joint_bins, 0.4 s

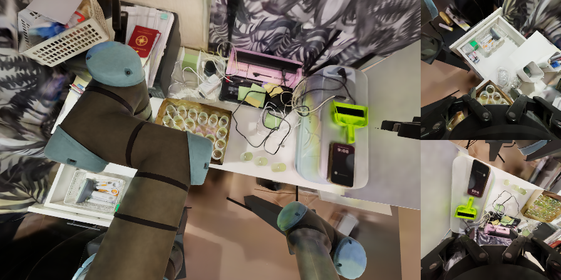R joints 45 -126 112 -95 -71 -40, 373 -365 401, 46 2 -89, 1 100 3, 88. L joints 67 -89 105 -97 -83 40, 469 289 201, -10 19 -98, 89 45 0, 88. Camera 324 127 722, 19 -11 -98, -14 -99 8

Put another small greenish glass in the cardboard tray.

128 128 128 128 128 128 255 153 107 135 119 108 155 255
